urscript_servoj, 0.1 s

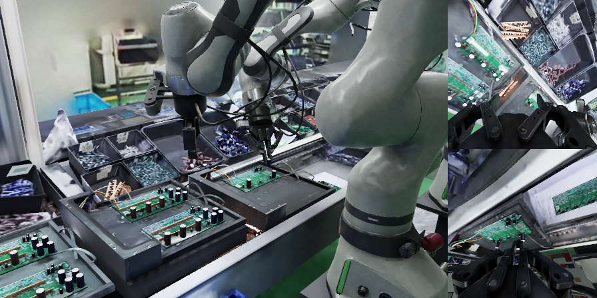R joints -10 43 26 -101 11 110 37, 477 -24 51, -57 33 -75, -50 -87 0, 12. L joints -26 -8 33 -150 -24 152 -18, 473 269 170, 23 -25 -94, 67 -66 34, 88. Camera -248 848 521, 68 -64 -36, -69 -73 0
servoj([-0.1795, 0.7523, 0.4554, -1.7595, 0.1970, 1.9136, 0.6471]) # right
rq_move(222) # right
servoj([-0.4490, -0.1477, 0.5685, -2.6229, -0.4274, 2.6592, -0.3144]) # left
rq_move(0) # left

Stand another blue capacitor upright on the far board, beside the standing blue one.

servoj([-0.1817, 0.7790, 0.4541, -1.7379, 0.1993, 1.9032, 0.6392]) # right
rq_move(254) # right
